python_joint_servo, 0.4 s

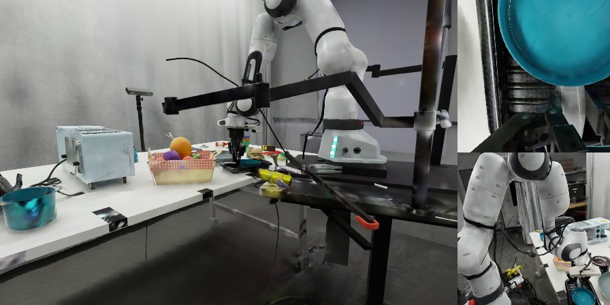R joints -18 30 5 -142 -13 173 -54, 441 -77 44, 0 1 -100, -80 59 1, 28. Camera -40 1002 310, 43 -89 -19, -90 -43 0
arm.servo_j([-0.315, 0.524, 0.089, -2.478, -0.233, 3.014, -0.934])
arm.gripper.move(0.028)

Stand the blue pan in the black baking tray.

arm.servo_j([-0.292, 0.531, 0.063, -2.478, -0.243, 3.026, -0.924])
arm.gripper.move(0.000)
